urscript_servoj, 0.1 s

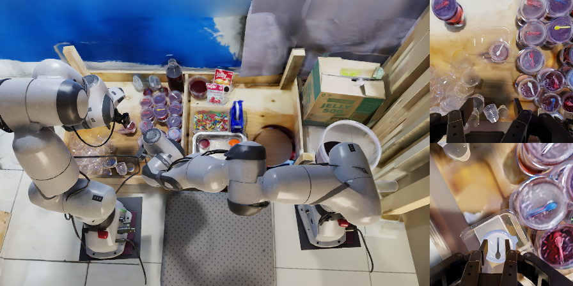R joints 94 71 -31 -80 47 137 -18, 249 220 61, 0 0 -100, 88 -47 0, 31. L joints -14 12 11 -155 -10 167 6, 398 414 208, 0 -1 -100, 0 -100 1, 67. Camera -256 6 1489, 40 -1 -92, -5 -100 -1
servoj([1.6431, 1.2449, -0.5475, -1.3911, 0.8282, 2.3960, -0.3118]) # right
rq_move(165) # right
servoj([-0.2456, 0.2160, 0.1874, -2.7059, -0.1809, 2.9091, 0.1016]) # left
rq_move(61) # left

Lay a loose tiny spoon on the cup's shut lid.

servoj([1.6662, 1.1939, -0.5755, -1.4324, 0.8153, 2.3675, -0.3090]) # right
rq_move(169) # right
